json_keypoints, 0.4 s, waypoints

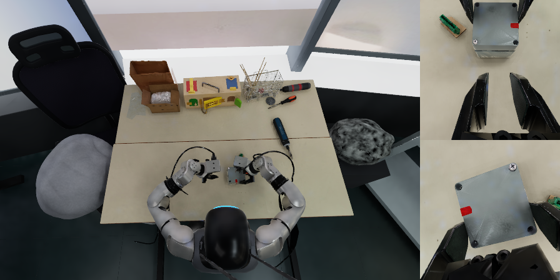R 291 -92 57, -4 50 -86, 100 5 -2, 75. L 282 18 97, 3 -66 -75, -100 -7 2, 24. Camera 26 42 1040, 41 0 -91, 0 -100 -1
{"right": {"points": [294.9, -152.1, 161.0, 243.2, -94.0, 58.0, 337.9, -89.7, 56.6]}, "left": {"points": [278.2, 97.9, 186.9, 259.8, 16.6, 97.7, 303.9, 19.6, 96.9]}}

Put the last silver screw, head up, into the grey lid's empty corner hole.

{"right": {"points": [294.7, -153.1, 160.6, 246.3, -94.6, 57.7, 334.6, -89.8, 56.9]}, "left": {"points": [277.6, 98.1, 187.7, 260.2, 16.5, 98.6, 304.8, 19.6, 98.3]}}
